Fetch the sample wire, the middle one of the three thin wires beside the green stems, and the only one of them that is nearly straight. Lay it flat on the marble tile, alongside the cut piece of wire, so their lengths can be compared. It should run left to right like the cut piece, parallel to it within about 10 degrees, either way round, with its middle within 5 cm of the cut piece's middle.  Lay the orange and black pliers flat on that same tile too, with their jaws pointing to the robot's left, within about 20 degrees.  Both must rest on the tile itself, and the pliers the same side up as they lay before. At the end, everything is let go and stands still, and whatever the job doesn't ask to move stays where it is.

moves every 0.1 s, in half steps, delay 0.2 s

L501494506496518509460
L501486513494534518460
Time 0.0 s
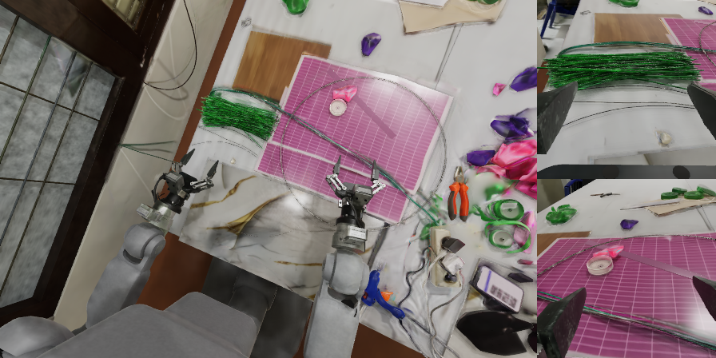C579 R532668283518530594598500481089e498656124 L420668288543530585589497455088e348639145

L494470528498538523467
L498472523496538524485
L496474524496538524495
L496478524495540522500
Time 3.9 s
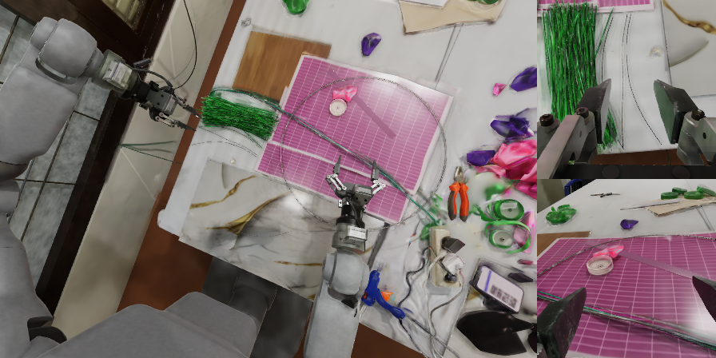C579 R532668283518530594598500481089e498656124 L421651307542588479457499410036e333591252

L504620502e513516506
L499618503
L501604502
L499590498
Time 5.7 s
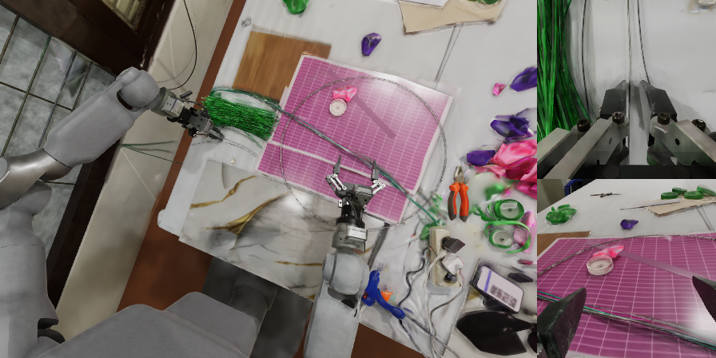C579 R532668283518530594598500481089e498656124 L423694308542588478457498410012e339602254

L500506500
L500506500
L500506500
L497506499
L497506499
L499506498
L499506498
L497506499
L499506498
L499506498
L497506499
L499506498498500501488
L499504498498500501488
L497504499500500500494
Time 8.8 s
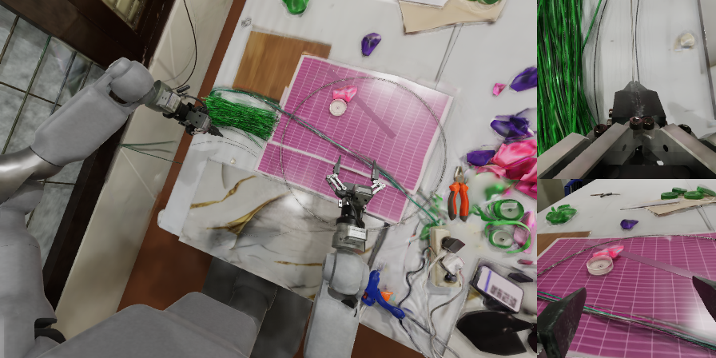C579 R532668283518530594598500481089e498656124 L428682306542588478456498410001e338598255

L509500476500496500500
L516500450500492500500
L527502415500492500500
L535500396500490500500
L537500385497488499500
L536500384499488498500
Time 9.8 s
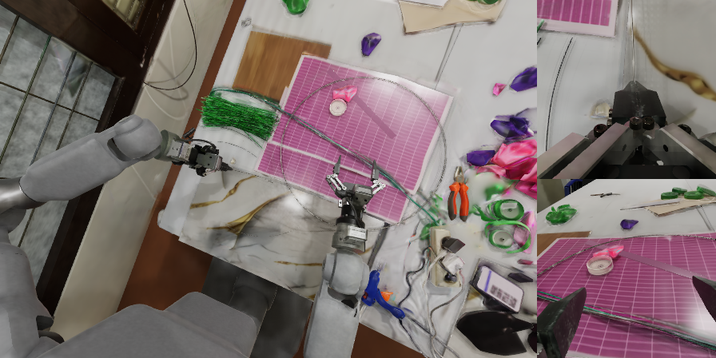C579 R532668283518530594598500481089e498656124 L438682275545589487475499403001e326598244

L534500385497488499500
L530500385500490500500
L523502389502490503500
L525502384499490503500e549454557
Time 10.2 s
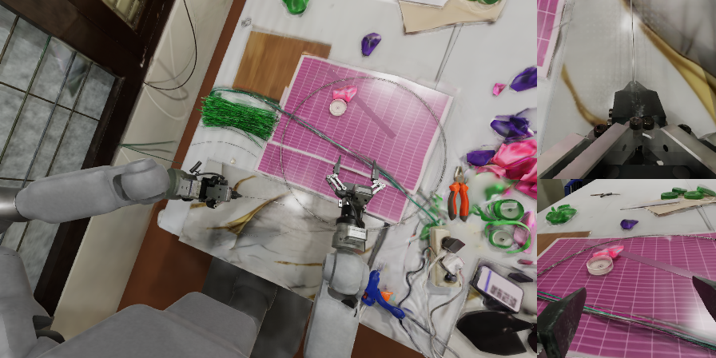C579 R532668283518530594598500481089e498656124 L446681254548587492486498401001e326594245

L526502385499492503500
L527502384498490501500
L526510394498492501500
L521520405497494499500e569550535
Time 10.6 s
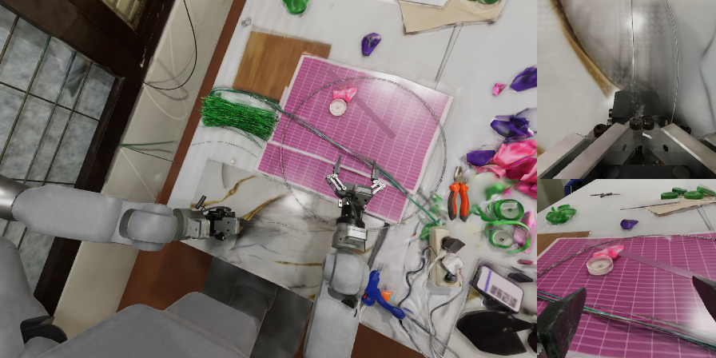C579 R532668283518530594598500481089e498656124 L452682233547588498497499400001e335587255

L511536446e553526528
L499550475
L494546499
L496534498e530492519
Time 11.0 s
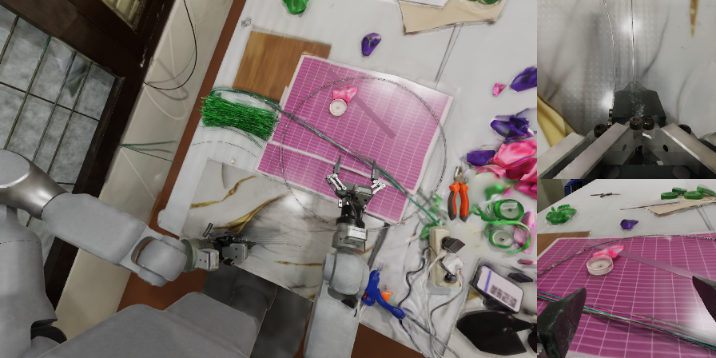C579 R532668283518530594598500481089e498656124 L456685219548588499501498400001e345594261

L498516497e526486519
L497508502
L498504501
hold
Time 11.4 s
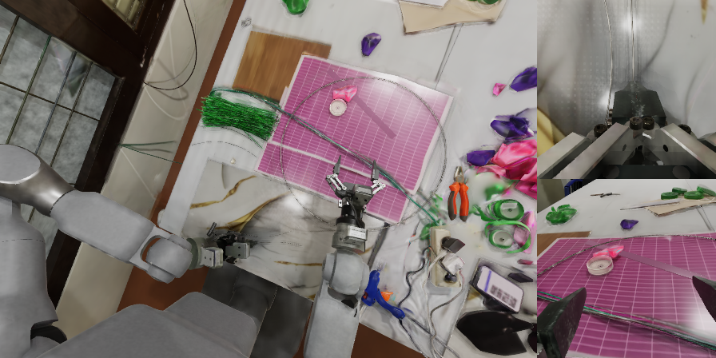C579 R532668283518530594598500481089e498656124 L456691219548588499501498400001e349594263

hold
L500502500500498500514
L500502500500500500510
L499502498500500500507
hold
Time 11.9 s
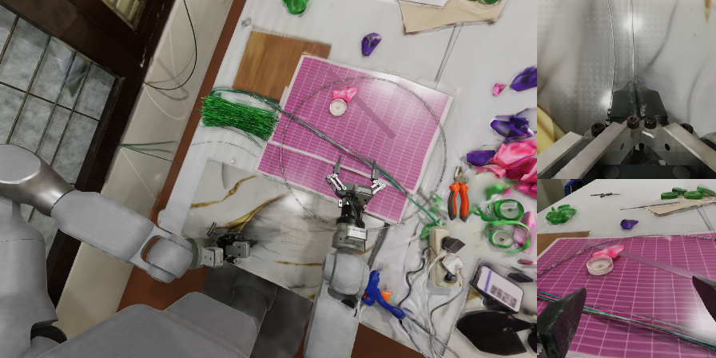C579 R532668283518530594598500481089e498656124 L456692219547588499501498400006e349594263

hold
hold
hold
hold
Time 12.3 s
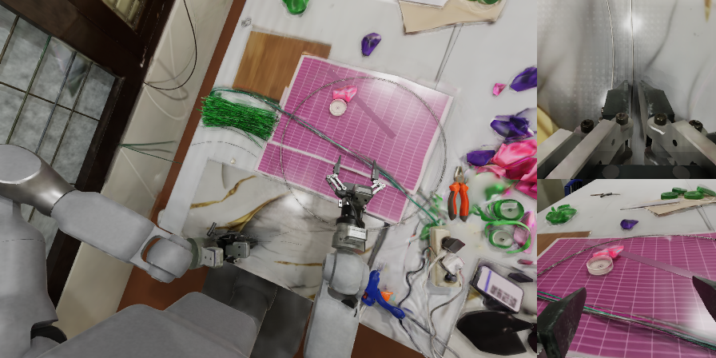C579 R532668283518530594598500481089e498656124 L456692219548588499501498400010e349593263

hold
L500478500
L498458501
L492444514e490438506
L481442523e477418500
L457452545
L439464557
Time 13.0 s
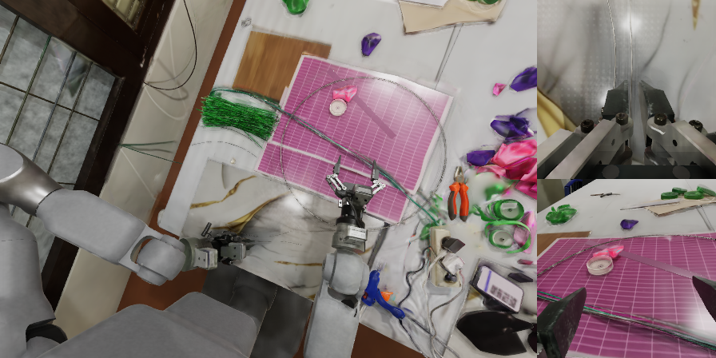C579 R532668283518530594598500481089e498656124 L454684220547588499502498400010e346586262

L427472569
L429472568e410432415
L430474569e420446408
L431474575
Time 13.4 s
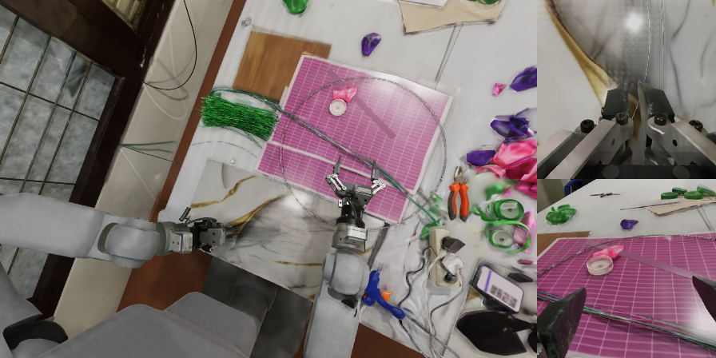C579 R532668283518530594598500481089e498656124 L442677230548588498500497400010e328573250

L441480565
L454484552
L476490529
L492496514
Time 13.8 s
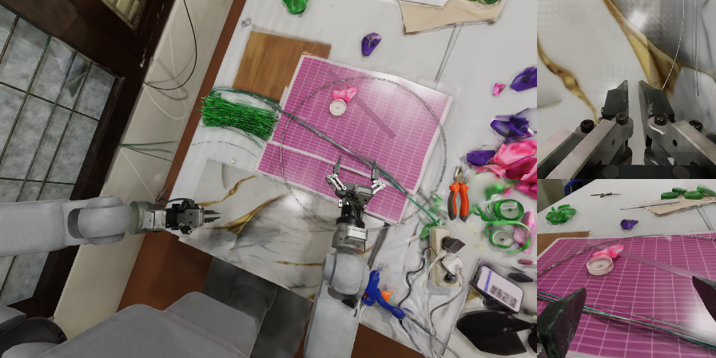C579 R532668283518530594598500481089e498656124 L429672242548588498500498400010e314567232

hold
hold
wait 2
R524504492494498501460
R547506485488498500460
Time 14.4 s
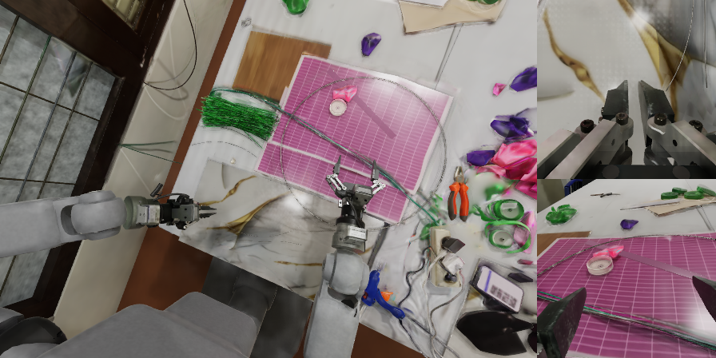C579 R532668283518530594598500481089e499656123 L427672244548588499501498400010e312568228

R586500475483498499470e588482495
R598502472479496501489e608474496
R613502470477496498500
R610504469476498499500
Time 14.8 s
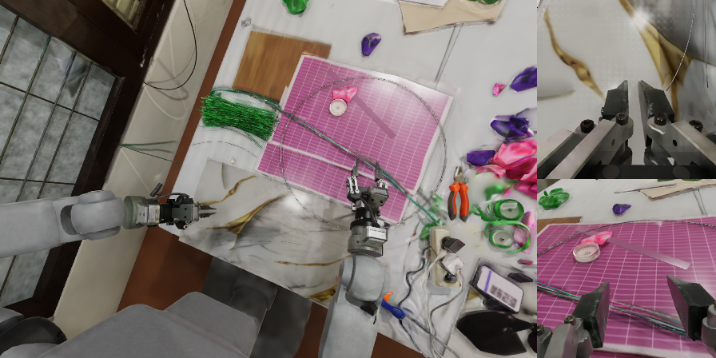C579 R542670279515541590599501483050e509654123 L427672244548588499501498400010e312568228

R614504467477498500500
R612504468477496500500
R617512465474496495500e660364488
R610514465472494496500e632366501
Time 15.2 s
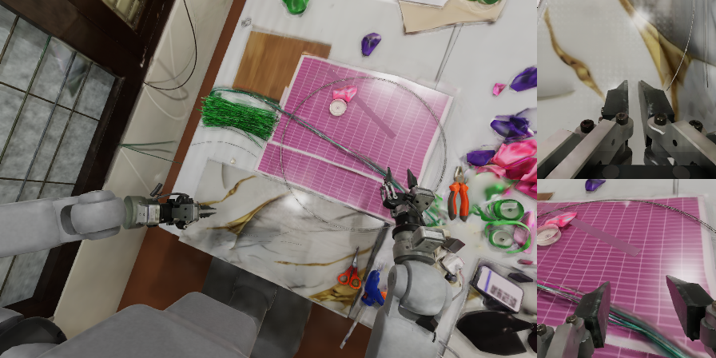C579 R562672273510555583599502486049e533643122 L427672244548588499501498400010e312568228

R612514464472496496500
R612512464473496498500
R608512466474496500500e573386530
R614512465474496500500
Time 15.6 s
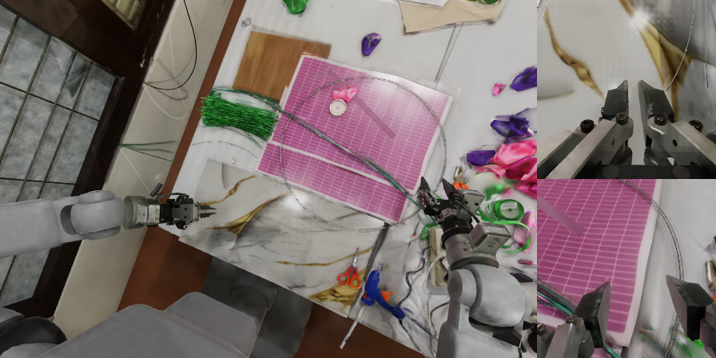C579 R583675266507570572599500490049e558618123 L427672244548588499501498400010e312568228

R597508471478498499500
R580506477483500499500e531440535
R542502488491500501500
R520498495
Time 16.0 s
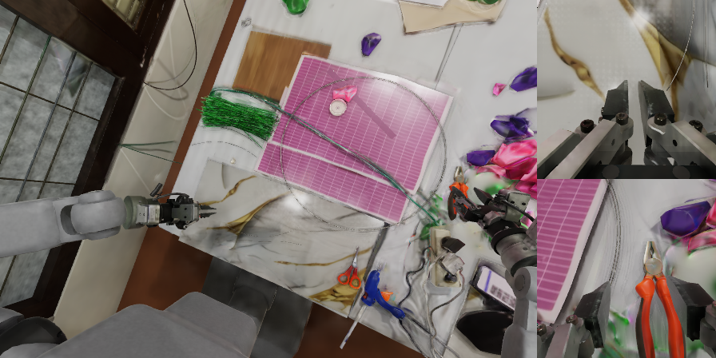C579 R601677260504580560600500493049e569601129 L427672244548588499501498400010e312568228

hold
hold
hold
R499522498
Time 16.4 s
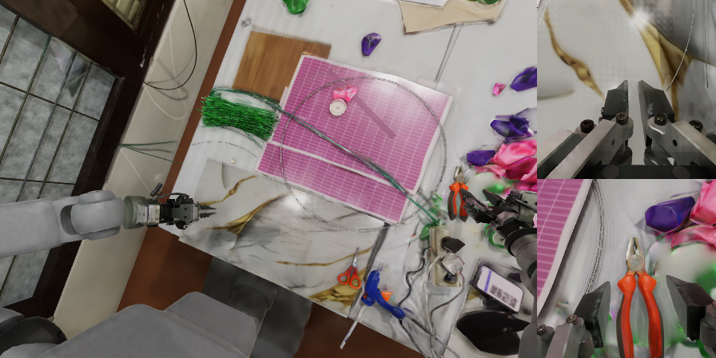C579 R605677259504582557600500493049e571598131 L427672244548588499501498400010e312568228

R499546498500502500500
R498562497
R495562496e499510510
R498546497e504496510
R502530496
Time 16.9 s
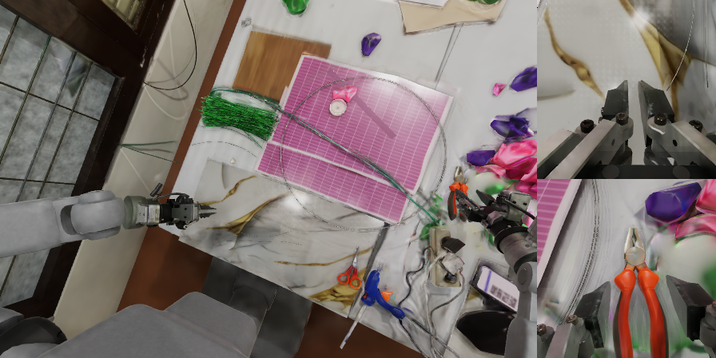C579 R605683259505581558600499492049e570601132 L427672244548588499501498400010e312568228

R506520499
R503520501
R500516500
R501506502e502492503
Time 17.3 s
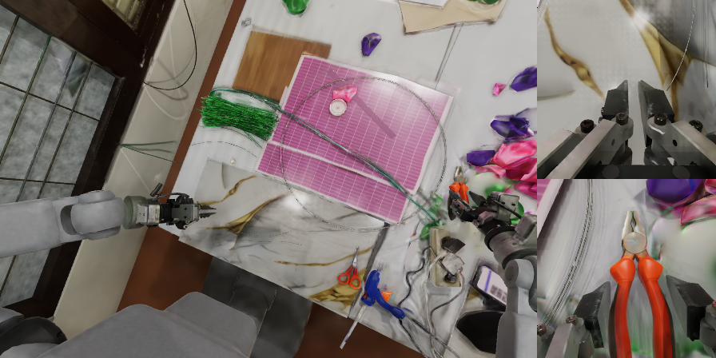C579 R605691258505582558600500492049e570601133 L427672244548588499501498400010e312568228

Re504490502
hold
hold
hold
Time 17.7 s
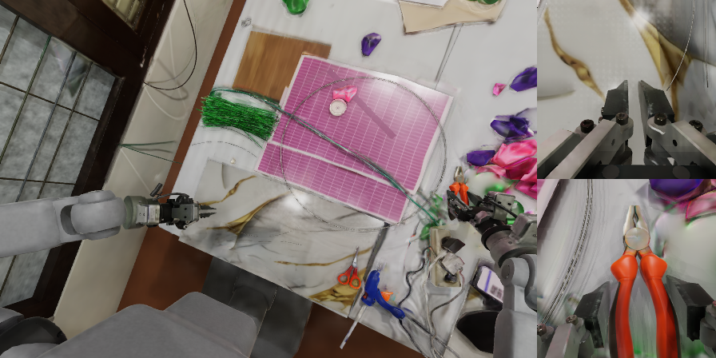C579 R605693258504582557600500492049e571601134 L427672244548588499501498400010e312568228

R503500501501502497460
R500500500499502498460
R497500499500500500460
R497500499500500500460
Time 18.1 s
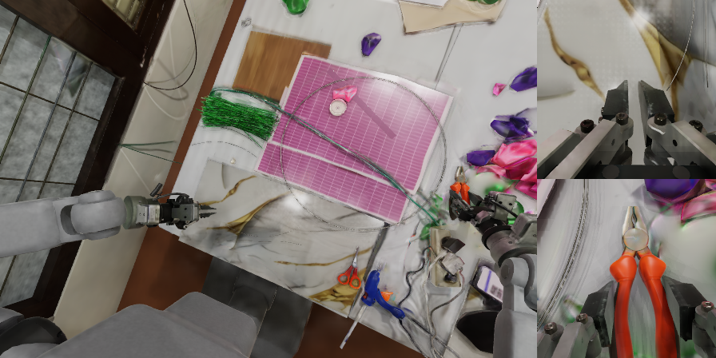C579 R606693259506582558600499491042e571601134 L427672244548588499501498400010e312568228

R498500501500500500460
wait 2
R500484500
R500466500
R504444502
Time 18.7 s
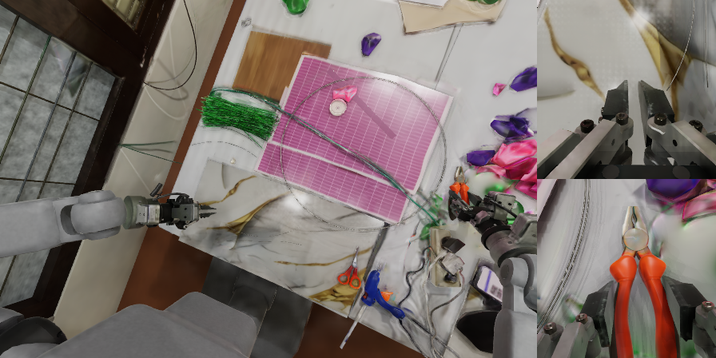C579 R605692258506582557600499491043e571600134 L427672244548588499501498400010e312568228

R505430504
R505436504e510452494
R505446504e509456495
R506470501
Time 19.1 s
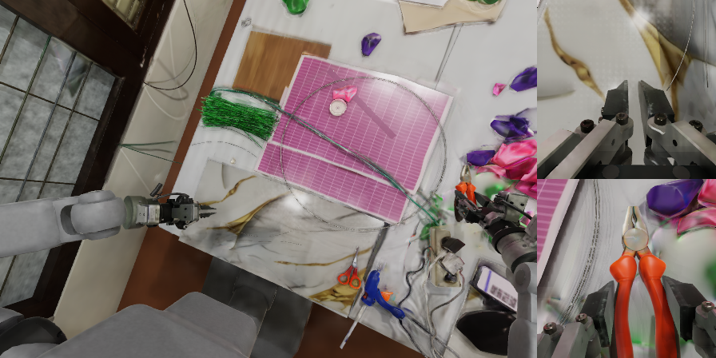C579 R604683258505582557600500491043e572595132 L427672244548588499501498400010e312568228

R502488503
hold
hold
R501496502
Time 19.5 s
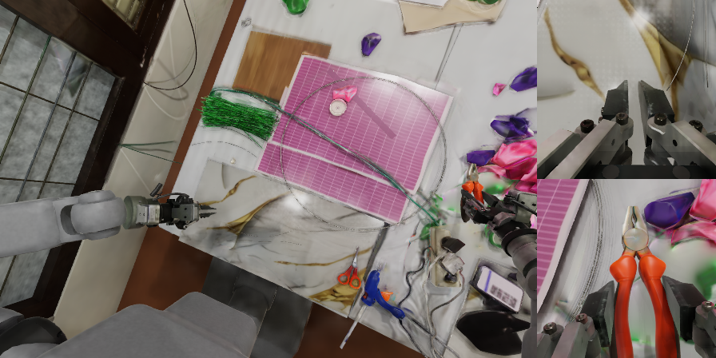C579 R605678258506582557600499491043e573590132 L427672244548588499501498400010e312568228

R501496502
R501496502
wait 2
R481480507500494500490
R460462511500488500490
R432444512503478501490
R414436506502472499490
R402448490499470498490
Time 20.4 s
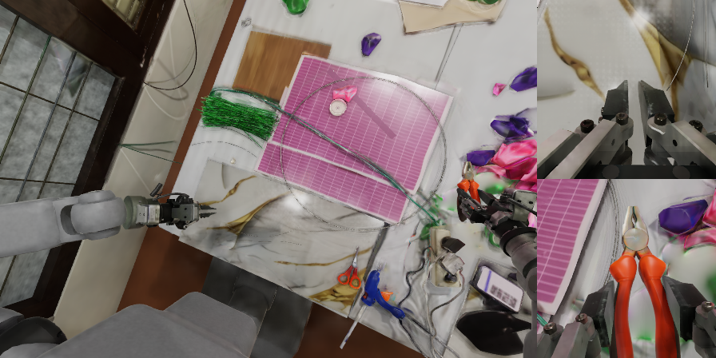C579 R599673259502582557600500497043e573587131 L427672244548588499501498400010e312568228

R393462479500470500490
R392486459500472500490
R394508443497472499490
R399524431494472499490
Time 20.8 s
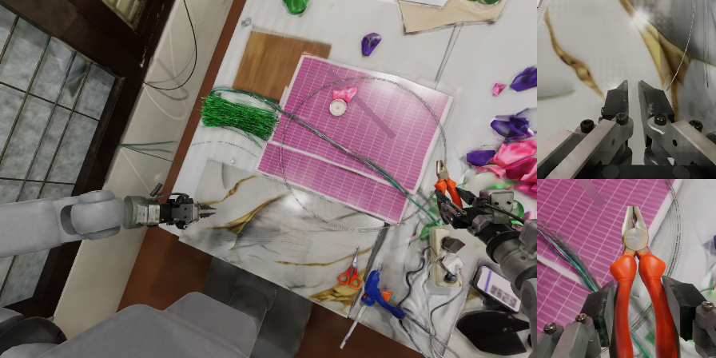C579 R579663258490581558598499518043e573576127 L427672244548588499501498400010e312568228

R400524430496474500490
R399526428496474500490
R401526427496474500490
R399524428497474502490
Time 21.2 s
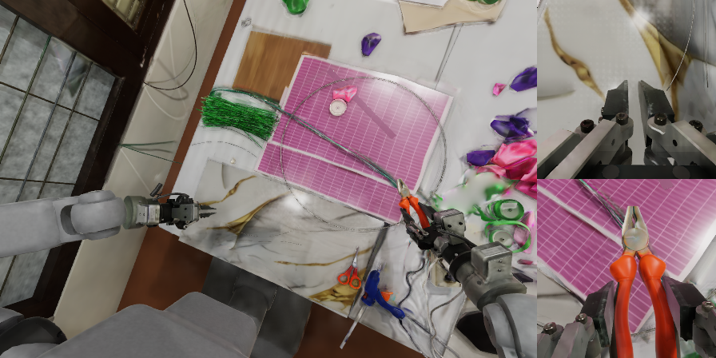C579 R559665246480581555593498536043e571560124 L427672244548588499501498400010e312568228

R400524430497476502490
R401524432496476500490
R400522430497474499490
R400520433498474501490
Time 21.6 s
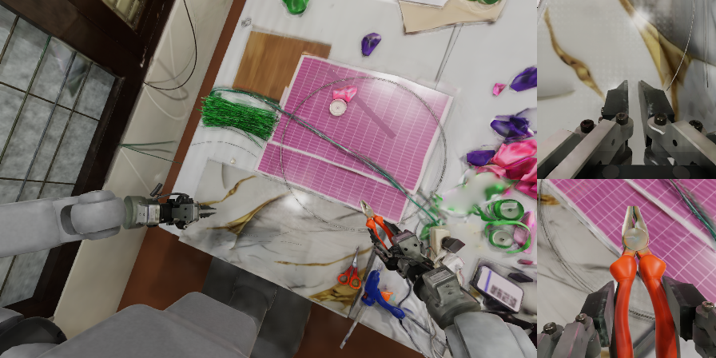C579 R540668233470581550585498552043e569551124 L427672244548588499501498400010e312568228

R399522431497476502490
R400520433497476502490
R397520432497474502490
R397520432498474501490
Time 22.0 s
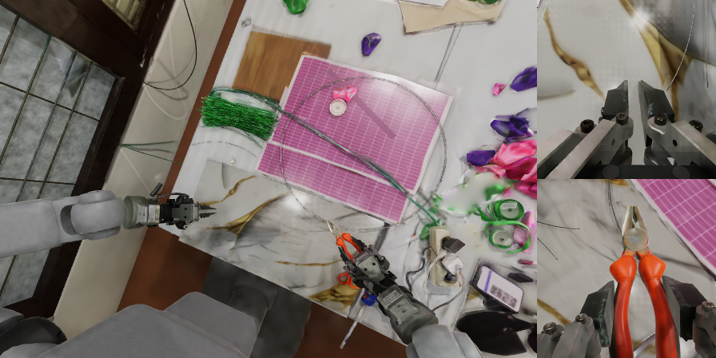C579 R523672223463581545576498565043e568547124 L427672244548588499501498400010e312568228

R395518433499476503490
R392516432498476504490
R394518431498476504490
R419534449498482504490
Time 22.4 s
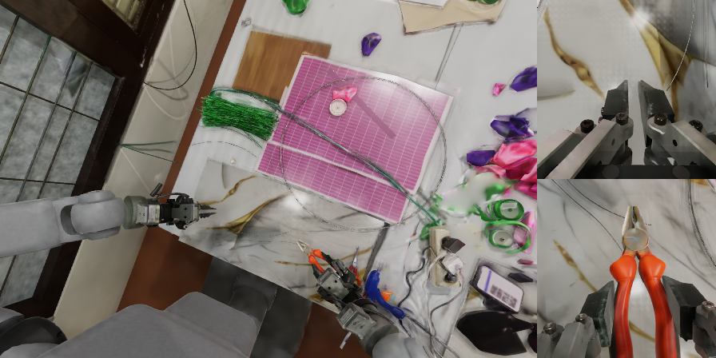C579 R501676208456582537561497579043e569549126 L427672244548588499501498400010e312568228

R445550464496488505490
R473554484
R488552491
R496540493
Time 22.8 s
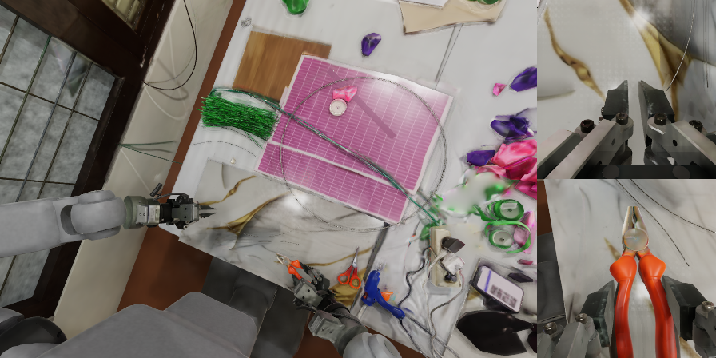C579 R488683200451582531551498586043e572559127 L427672244548588499501498400010e312568228

R496532493
R496518493
R496508493
R497502495
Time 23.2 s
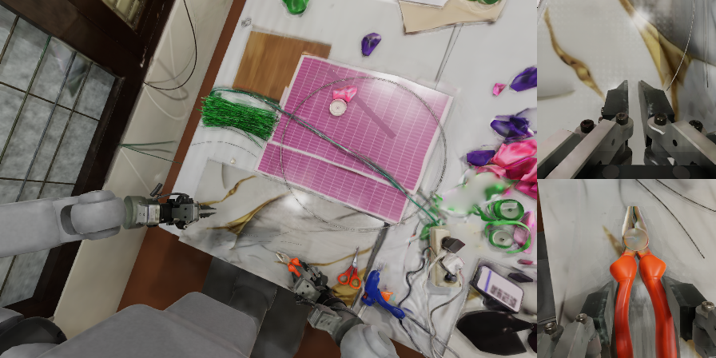C579 R487690200451581530551499586043e573568127 L427672244548588499501498400010e312568228

R498502497
R498502497
R498502497
hold
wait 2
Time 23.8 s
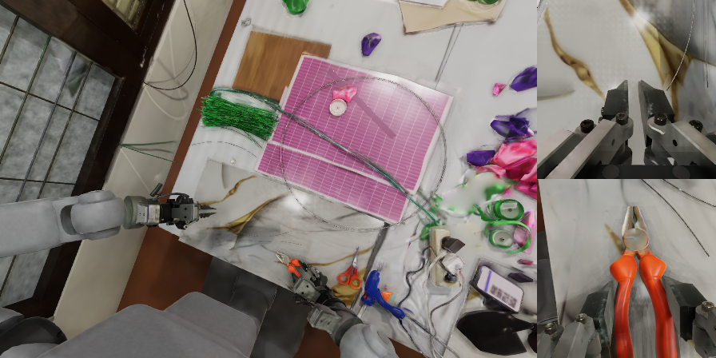C579 R487690199450581530551499586043e573568127 L427672244548588499501498400010e312568228

hold
R500500500500500500516
R500500500500500500516
R500500500500500500514
R500500500500500500505
hold
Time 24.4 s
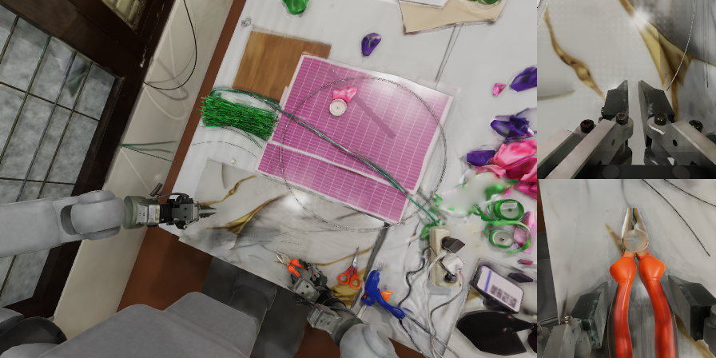C579 R487690199450581530551499586055e573568127 L427672244548588499501498400010e312568228

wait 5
R500478500
R500456500
R507440503
R514436503
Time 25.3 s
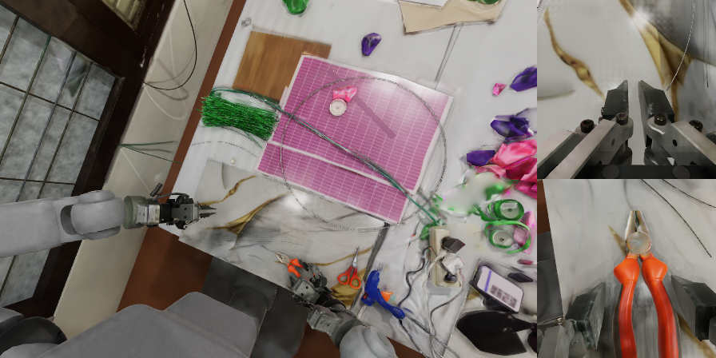C579 R487689199450581529551500586057e573567127 L427672244548588499501498400010e312568228

R540436501
R564436501
R587442500
R598444498501500494500
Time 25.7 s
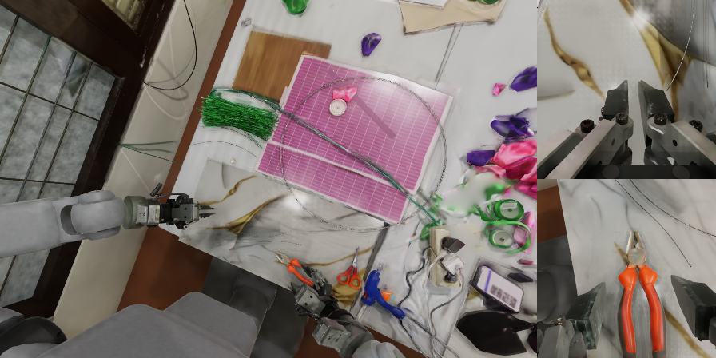C579 R490675198448580529551501586057e568548127 L427672244548588499501498400010e312568228

R588456497500502493500
R573466500500502493500
R538480500
R520494502
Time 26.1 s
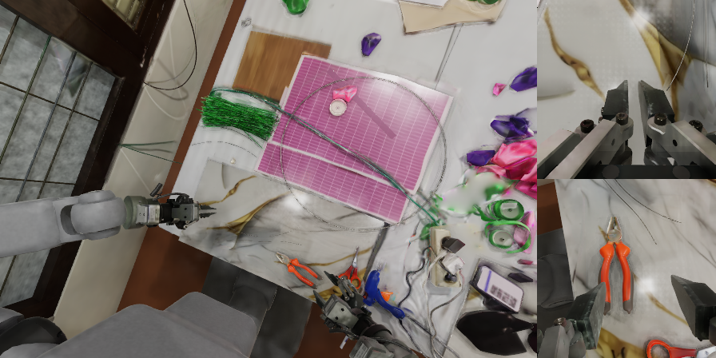C579 R504665198450581530550500586057e559529126 L427672244548588499501498400010e312568228

R504498500
hold
hold
hold
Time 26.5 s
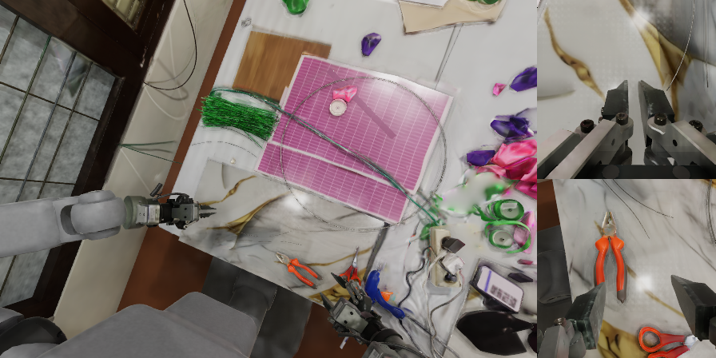C579 R509663197451582530550499586057e556525125 L427672244548588499501498400010e312568228

hold
hold
hold
hold
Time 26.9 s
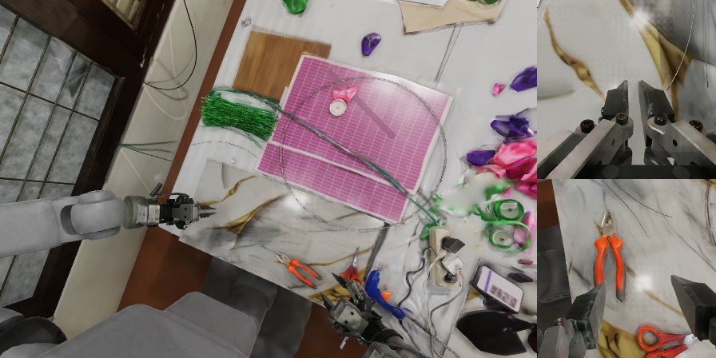C579 R509663197451582530550499586057e556525125 L427672244548588499501498400010e312568228

hold
hold
hold
hold
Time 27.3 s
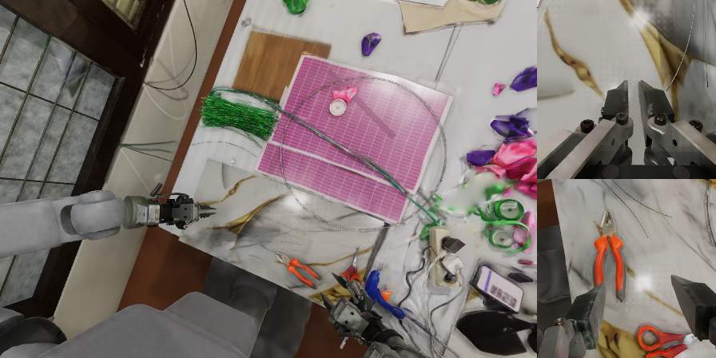C579 R509663197451582530551499586057e556525125 L427672244548588499501498400010e312568228

hold
hold
hold
hold
